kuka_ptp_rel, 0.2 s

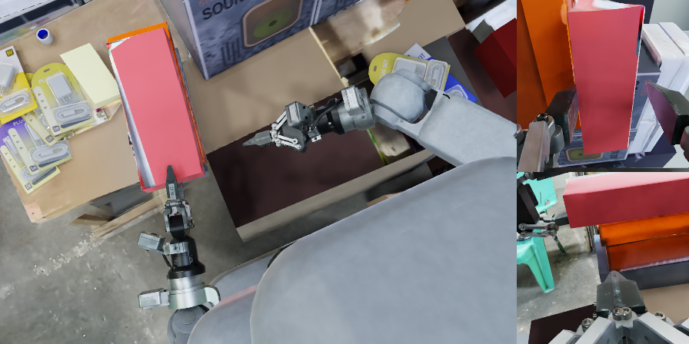R joints -66 47 4 101 21 3 -47, 335 -10 136, 18 92 -34, 98 -19 0, 0. L joints 101 -68 -12 -101 -100 -10 42, 331 139 168, 96 -24 12, -12 3 99, 56. Camera 105 62 1060, 18 -8 -98, -39 -92 0

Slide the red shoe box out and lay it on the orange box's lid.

L: PTP_REL {A1 3.84, A2 1.04, A3 -0.40, A4 -2.48, A5 0.09, A6 -1.15, A7 -0.87}
L: GRIP(56.8)
